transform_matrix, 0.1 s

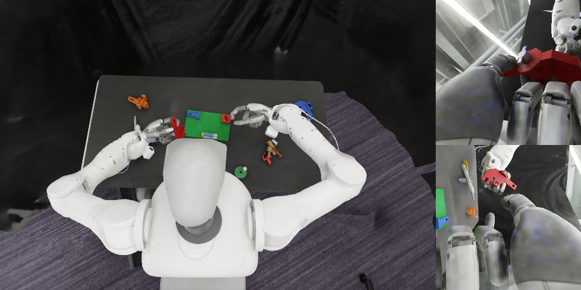R 410 -133 225, -41 90 -15, -77 -26 59, 27, tips -38 -81 196, -36 -114 195, -17 -77 100, 3 -78 93, 23 -84 83. L 379 113 238, -25 -82 52, 71 -52 -48, 17, tips -42 82 195, -41 108 196, -20 75 101, 1 77 96, 18 80 85. Camera -9 -42 1240, 30 -2 -95, -2 -100 1
right matrix: -0.492 -0.767 -0.412 0.410 -0.355 -0.256 0.899 -0.133 -0.795 0.588 -0.146 0.225; gripper: 0.027; thumb: -0.038 -0.081 0.196; index: -0.036 -0.114 0.195; middle: -0.017 -0.077 0.100; ring: 0.003 -0.078 0.093; little: 0.023 -0.084 0.083
left matrix: -0.661 0.707 -0.249 0.379 -0.245 -0.518 -0.820 0.113 -0.709 -0.481 0.515 0.238; gripper: 0.017; thumb: -0.042 0.082 0.195; index: -0.041 0.108 0.196; middle: -0.020 0.075 0.101; ring: 0.001 0.077 0.096; little: 0.018 0.080 0.085

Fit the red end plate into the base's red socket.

right matrix: -0.489 -0.745 -0.454 0.407 -0.376 -0.290 0.880 -0.125 -0.787 0.601 -0.138 0.227; gripper: 0.029; index: -0.036 -0.113 0.195
left matrix: -0.665 0.701 -0.256 0.377 -0.276 -0.549 -0.789 0.103 -0.694 -0.454 0.559 0.245; gripper: 0.000; index: -0.041 0.108 0.195
